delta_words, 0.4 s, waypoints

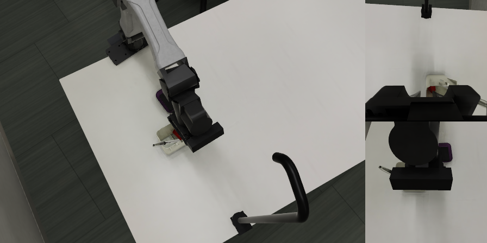R 18 942 270, 18 94 -30, -85 -1 -53, 32. Camera 1041, 1 96 29, 100 -1 0

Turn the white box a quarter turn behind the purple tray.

R right 0 tipaway 1 close 32
